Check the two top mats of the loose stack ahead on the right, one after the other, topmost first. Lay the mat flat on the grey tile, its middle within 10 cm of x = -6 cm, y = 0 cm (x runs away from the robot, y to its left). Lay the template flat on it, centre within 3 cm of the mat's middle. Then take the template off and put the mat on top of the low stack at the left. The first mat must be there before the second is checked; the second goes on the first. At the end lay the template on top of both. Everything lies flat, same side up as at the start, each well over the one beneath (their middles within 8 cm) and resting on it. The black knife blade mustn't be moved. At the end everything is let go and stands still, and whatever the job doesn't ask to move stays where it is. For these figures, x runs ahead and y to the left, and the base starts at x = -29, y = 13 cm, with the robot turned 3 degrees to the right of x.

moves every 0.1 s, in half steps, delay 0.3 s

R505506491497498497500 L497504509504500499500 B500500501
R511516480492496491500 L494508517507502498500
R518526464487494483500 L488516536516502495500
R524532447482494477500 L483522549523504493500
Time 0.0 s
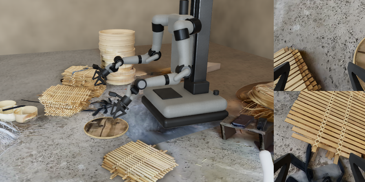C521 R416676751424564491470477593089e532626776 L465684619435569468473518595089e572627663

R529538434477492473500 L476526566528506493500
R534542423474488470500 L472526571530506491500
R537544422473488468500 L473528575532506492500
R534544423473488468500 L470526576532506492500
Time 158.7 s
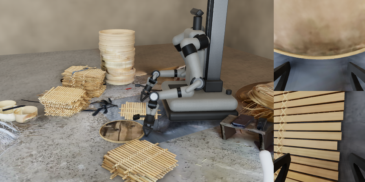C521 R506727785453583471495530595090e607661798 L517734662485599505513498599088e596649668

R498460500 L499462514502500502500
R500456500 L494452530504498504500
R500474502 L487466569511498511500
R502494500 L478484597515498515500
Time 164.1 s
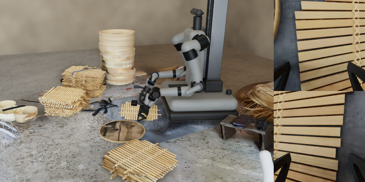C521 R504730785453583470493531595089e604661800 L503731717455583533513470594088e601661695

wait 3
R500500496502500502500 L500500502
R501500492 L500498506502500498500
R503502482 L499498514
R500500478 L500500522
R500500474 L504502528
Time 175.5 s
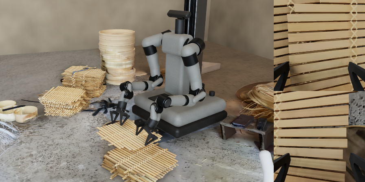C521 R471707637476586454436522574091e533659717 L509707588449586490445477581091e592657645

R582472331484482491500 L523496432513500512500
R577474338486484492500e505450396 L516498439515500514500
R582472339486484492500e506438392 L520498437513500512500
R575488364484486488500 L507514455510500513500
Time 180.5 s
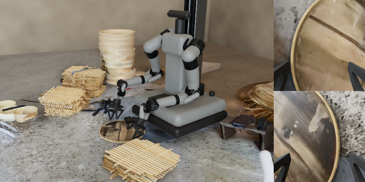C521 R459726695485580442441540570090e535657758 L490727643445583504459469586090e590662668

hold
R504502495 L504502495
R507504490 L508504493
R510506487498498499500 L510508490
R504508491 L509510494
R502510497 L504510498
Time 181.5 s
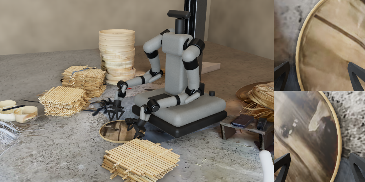C521 R459728694485580442440540570090e535657758 L491728641444583504459469586090e590662667

R501508496 L503510500
R501508496 L501510498
R501508496 L503512500
R501506496 L503512500
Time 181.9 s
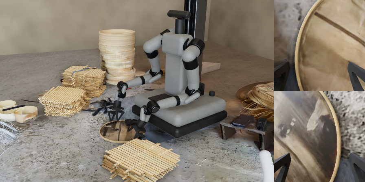C521 R460729694486580442440539570090e535657758 L491730641444583504459468586090e590662667

R504502495 L503512500
R504498495 L504510501
R504496495 L504506501
R504498495 L504502501
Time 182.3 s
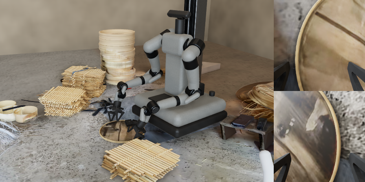C521 R459730694485580442440539570088e535657758 L491730641444583504459469586089e590662667

R504502498 L504500501
R504502498
R504504498
R502502497
R502502497 L503504500
R502504497 L502508501
R502506497 L502512501
R500500500 L500500500
R500500500500500500500
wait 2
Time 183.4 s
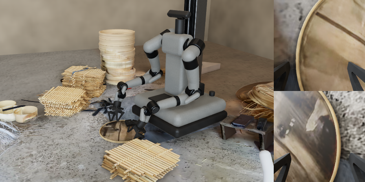C521 R459730694485580442440539570088e535658758 L491730641444583504459469586089e590662667

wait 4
R502500497 L500500503
R504498495 L500498507
R510498487 L496498515
R513500480500502497500 L494502518499500502500
R515500476 L490502523
R513502480 L489502524
R512500477 L485502524e486502529
R517498470 L482500534e484502531
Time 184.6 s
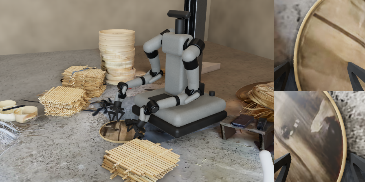C521 R461729691486580442441540570088e535658756 L490730642444583504459469586089e589662667

R516498475e507506490 L484500535e493502512
R522496467494498498500 L481498541506502502500
R522496467492496497500e506504492 L481498541508504503500e497500498
R528496456491496496500 L477496550509504504500
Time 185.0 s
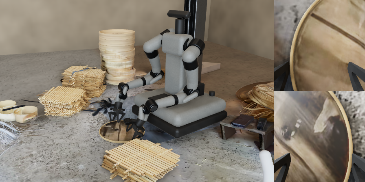C521 R461730690483582445441537572090e536659755 L489730643445584499457473586090e588662671

R528494456489496494500 L477496550510504507500
R528494456489496494500 L477494550510506507500
R528488456488496493500 L477490550512506507500
R528484456488496493500 L477486550512506507500
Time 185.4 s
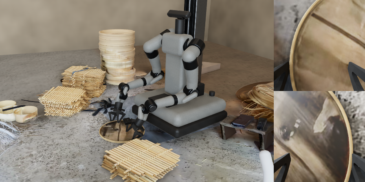C521 R461730690482583447441534573090e537659754 L489730643447585497456475586090e587662670

R522464454486494492500 L469464544511506508500
R516446449486494492500 L465444544512506507500
R515454451485496494500e499504492 L462452544513506510500e492500501
R510438447484496495500 L457436540513506512500
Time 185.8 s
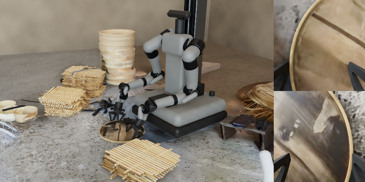C521 R462729690482583448441533574090e537659753 L489730643447585496455476586090e587662670

R516450449485494494500e498504489 L466452545513508510500e492500497
R508430443484494495500 L460432540513508510500
R507418445485494494500 L460422540514508508500
R507432445482494497500e490504483 L461436541513506510500e483500502
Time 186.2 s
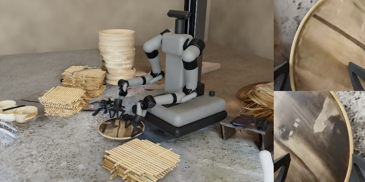C521 R461722689482584449442533574090e536659753 L487722641447585496455476586091e586662669

R502430441482494497500 L457434540512506511500
R516454449483494492500e491504486 L469458544513508510500e487500500
R517454450483494492500 L468456546513510510500
R516452449484494495500 L466456545513510510500
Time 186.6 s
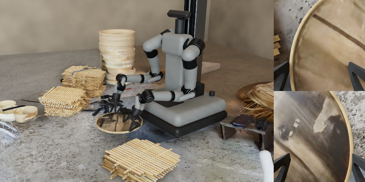C521 R458711687482584449442533575090e534660751 L484711640448585495454476586091e583661668

R517460450484492495500 L471466546513508510500
R519472452481492496500 L471476548512508511500
R524484455483492492500 L474486551513508510500
R525486456483492492500 L476488552514508508500
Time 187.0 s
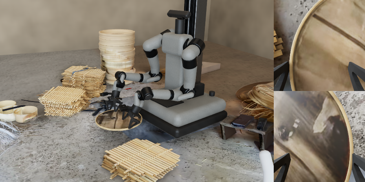C521 R457706686481584449443532575090e533660749 L483706639448585495454477586091e581661668

R527486455483492492500 L477488550513508510500
R528486456483492492500 L475488549513508510500
R528486456483492492500 L477490550514510508500
R527486455483492492500 L479490552514510508500
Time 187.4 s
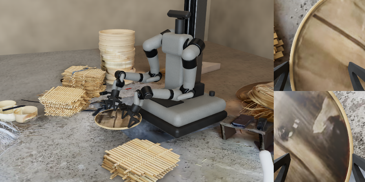C521 R456705686481584449443532575090e533660749 L483705639447585495454477586091e581661668

R527486455483492492500 L477490550513510510500
R533486442483490492500 L485488536513508510500
R540484427483490492500 L493490522514506508500
R552484394483486492500 L506488492514504511500
R557482375485486494500 L515488476514504511500e511504498
R566480352483484492500 L528488453513502510500e514504491
R571478343485484494500e495506431 L533490447513500510500
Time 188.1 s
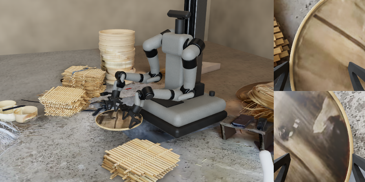C521 R458705682482584449442533574090e533660746 L485705635448585494452477585091e582661667

R574476335483482492500e493502422 L534492438513500510500
R572474334483482492500 L533492437513502510500
R570474335485484494500 L527490438513502512500
R571472333485484494500 L525492436513502512500
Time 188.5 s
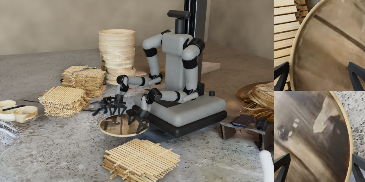C521 R467706660486584448437533570090e533661735 L497705615449585490447477581091e586661662

R573474337484484491500 L523498437514502511500
R573472337484484491500 L519498434512502511500
R572468334485484494500e505468396 L517496430510502513500
R574466335485484494500e506460392 L516496429510500513500
